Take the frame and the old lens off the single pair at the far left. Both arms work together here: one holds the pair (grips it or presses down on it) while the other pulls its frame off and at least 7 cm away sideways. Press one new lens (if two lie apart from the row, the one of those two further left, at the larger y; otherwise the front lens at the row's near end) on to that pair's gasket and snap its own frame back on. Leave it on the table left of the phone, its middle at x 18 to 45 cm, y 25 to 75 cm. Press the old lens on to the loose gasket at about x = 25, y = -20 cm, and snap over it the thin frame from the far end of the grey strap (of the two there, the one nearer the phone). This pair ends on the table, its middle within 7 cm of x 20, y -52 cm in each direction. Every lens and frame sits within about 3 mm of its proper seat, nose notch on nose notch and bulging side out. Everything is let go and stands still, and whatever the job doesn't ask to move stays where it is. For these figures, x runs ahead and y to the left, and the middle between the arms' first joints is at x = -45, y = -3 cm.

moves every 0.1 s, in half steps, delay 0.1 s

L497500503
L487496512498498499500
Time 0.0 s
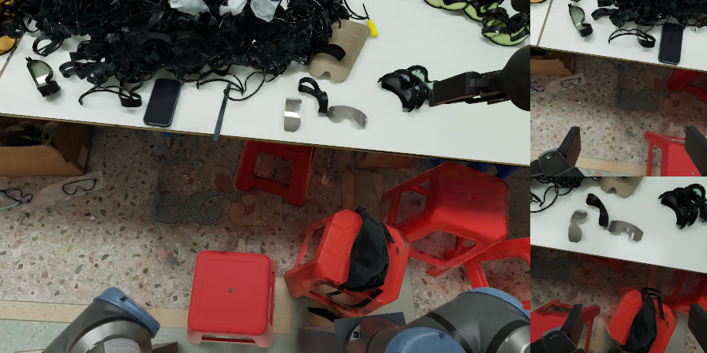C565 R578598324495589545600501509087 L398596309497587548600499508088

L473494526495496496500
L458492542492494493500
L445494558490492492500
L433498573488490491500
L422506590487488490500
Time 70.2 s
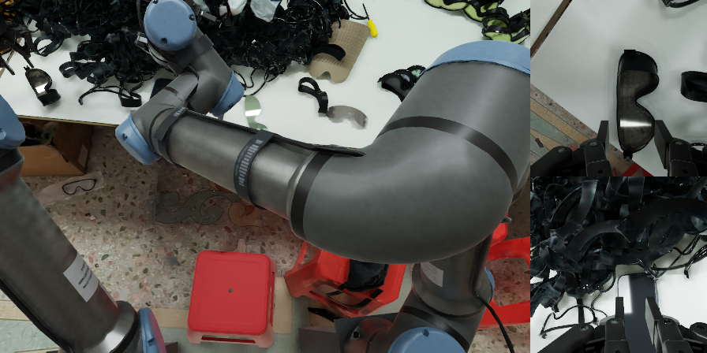C565 R450657396479579558593535487021 L352673398497600500581502558042

R518622543523520464500
R517604532521516467500
R517586524520512471500
R515568517518510477500
R511548511513508484500
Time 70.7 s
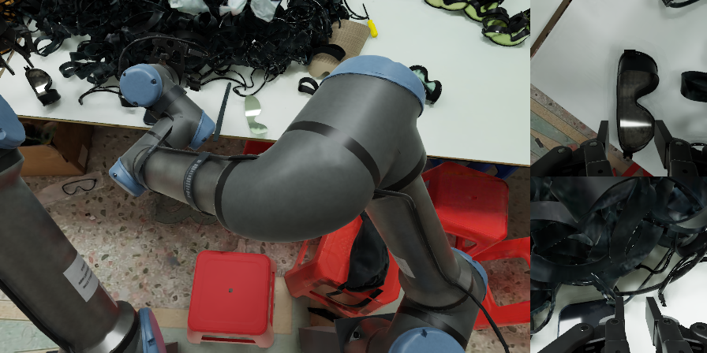C565 R454682404508569572597512478021 L352673398497600500581502558042

R505528504508504490500
R499512502
R498504499
hold
hold
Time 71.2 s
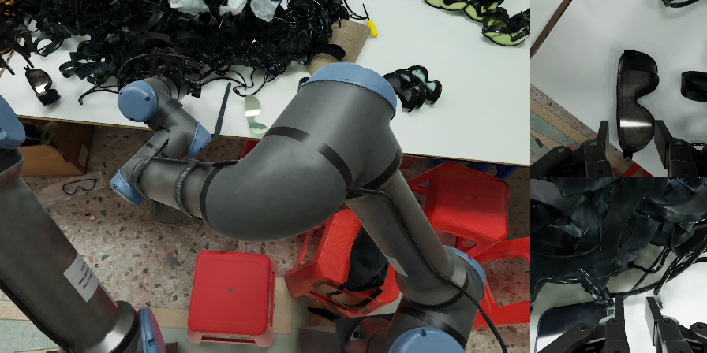C565 R455687406514565575597508476021 L352673398497600500581502558042

hold
R507502492500494500500
R525500473500484500500
R544496457502474501500
R543488461502476501500
R523492479502486501500
R507494494
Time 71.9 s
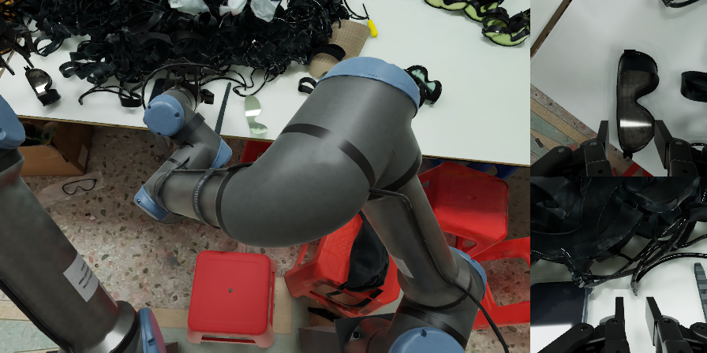C565 R462687399504564577599507488021 L352673398497600500581502558042

R500496500
hold
R499496502
R499496502
R499496502
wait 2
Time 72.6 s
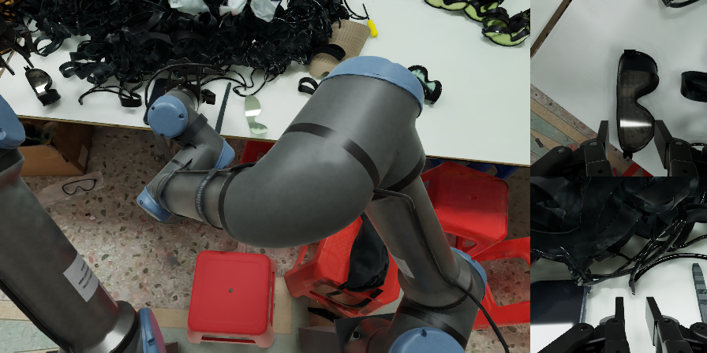C565 R462687399503564577599508490021 L352673398497600500581502558042

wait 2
R500518522
R503552563497500501500
R507570582
R507550554
R503520514
R501506498
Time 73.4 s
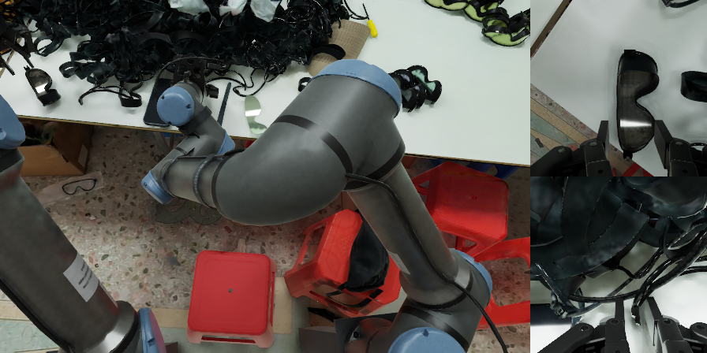C565 R463695410502565576599508490021 L352673398497600500581502558042

R501506498
R498504499
R499504497
R501504498
R501504498
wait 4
R500500500500500500479
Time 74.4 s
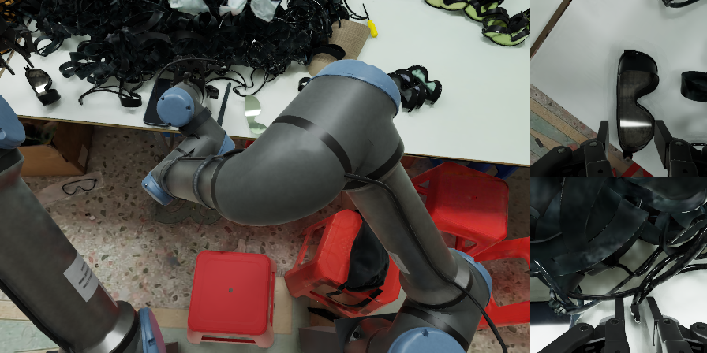C565 R463695410502565576599508490021 L352673398497600500581502558042

R500500500500500500479
R500500500500500500480
R500500500500500500495
hold
hold
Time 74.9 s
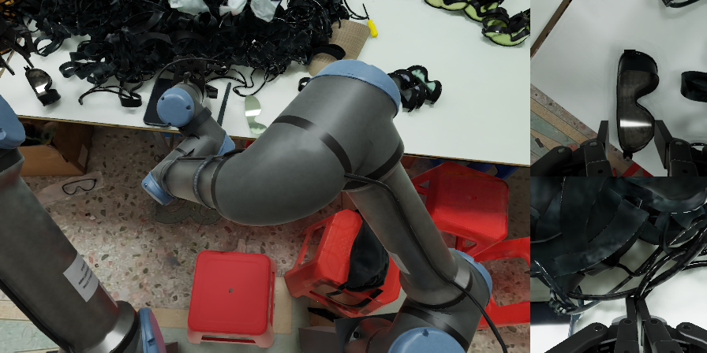C565 R463695410502565576599508490004 L352673398497600500581502558042

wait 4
R501480496
R501460492
R504424463
R504404439
R507390421
R506390423
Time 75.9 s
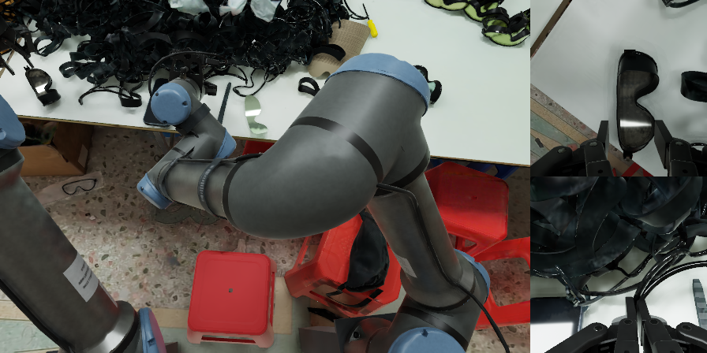C565 R464683402503565576599508490004 L352673398497600500581502558042

R508390424
R508390424
R526392433499504502496
R544394442501506503496
R576404465501512503496
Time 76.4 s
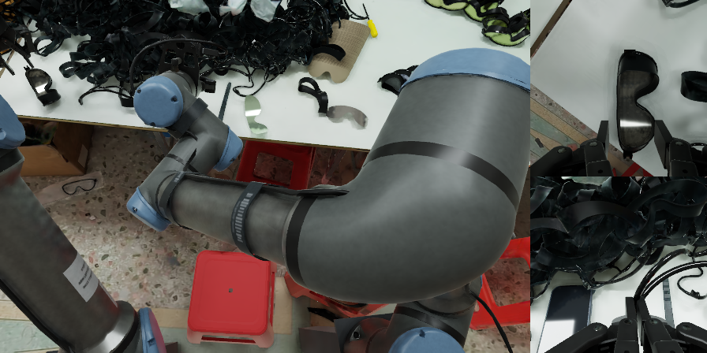C565 R466661387503565576599508489004 L352673398497600500581502558042

R595414483502514501496
R608422497502516501496
R610424498502516501496
R571452500496482466496
R532478500489446434496
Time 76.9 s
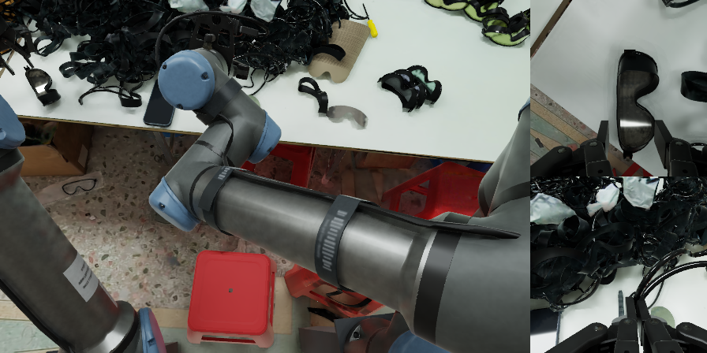C565 R488641382511564576598507480004 L352673398497600500581502558042

R502498501485420406496
R500498500486420409496
R502498501487422407496
R500498500486422409496
R501500498487422407496
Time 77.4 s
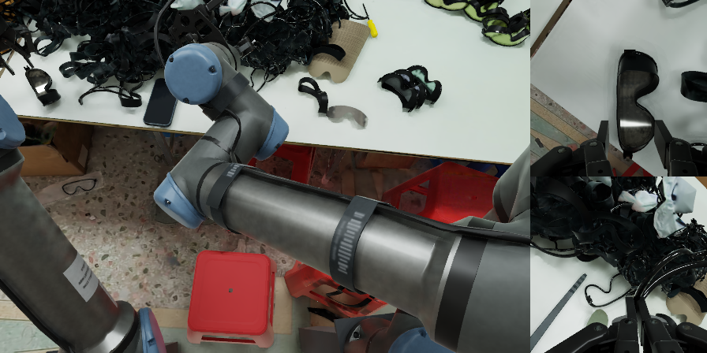C565 R490639382512564576575444536004 L352673398497600500581502558042

R500500500486420409496
R500500500487420407496
R500500500484422408496
R503498499487422407496
R500498500485422406496
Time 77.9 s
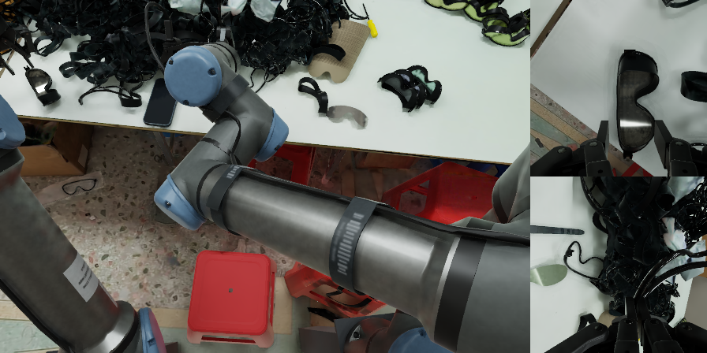C565 R490640382512564576487425565004 L352673398497600500581502558042

R500498500487420407496
R500496500486420409496
R501498498486420409496
R503498499486422409496
R503498499491452441496
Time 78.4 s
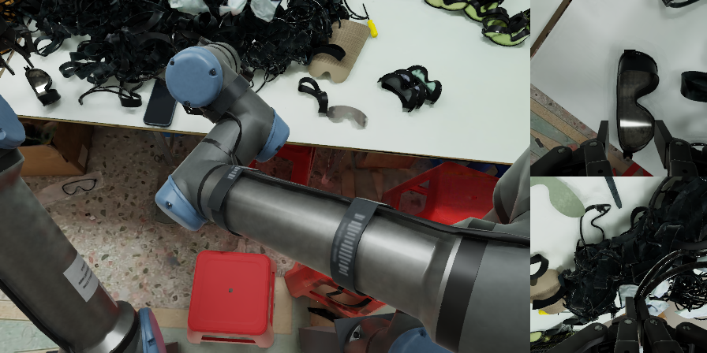C565 R490640382511564576411473536004 L352673398497600500581502558042

R502498501497480475496
R500496500
R500496500
hold
hold
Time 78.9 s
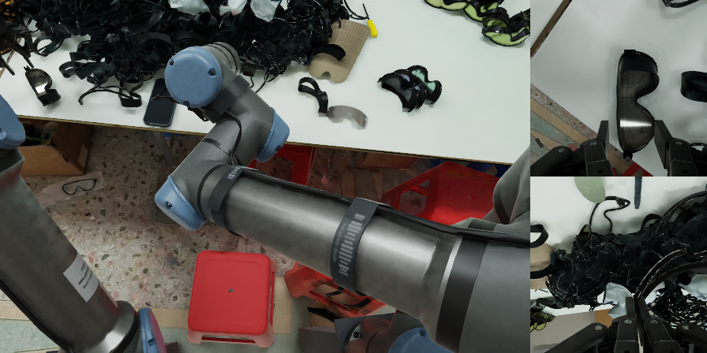C565 R490639382512564576403491523004 L352673398497600500581502558042

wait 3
R518508509500502500496
R568530530500510500496
R642564559502524501496
R718596574502536501496
R780614570504544501496
R695576539502528501496
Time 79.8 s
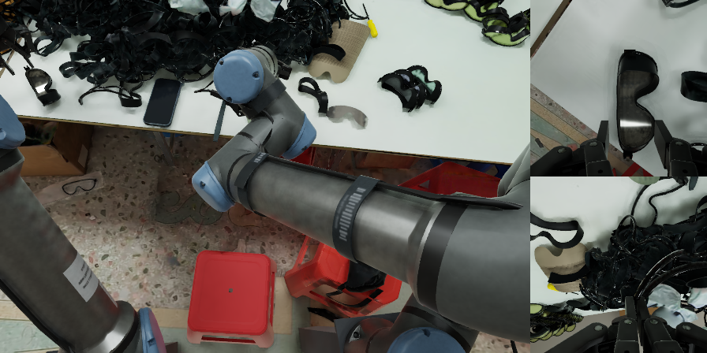C565 R518651392523563574408489538004 L352673398497600500581502558042

R716580519502532501496
R752588497502538501496
R728580494502534501496
R715570470502530501496
R722566449504532501496
